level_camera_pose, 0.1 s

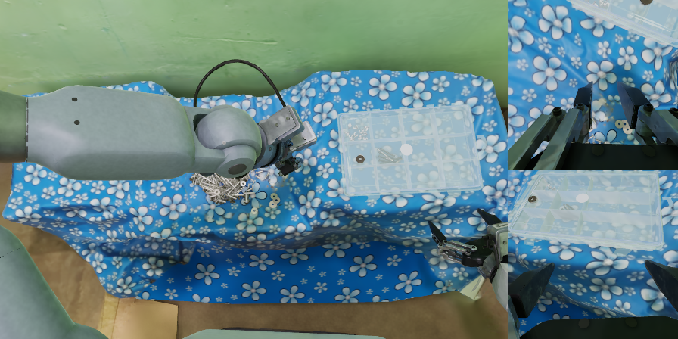R 334 767 146, -20 59 78, 97 3 23, 101. L 27 746 278, 36 90 25, 41 9 -91, 28. Camera 873, -9 95 31, 100 9 0
R584692286480559578597503523101 L507687320536590525541509409028

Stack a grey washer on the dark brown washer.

L498687319536590524539509408028
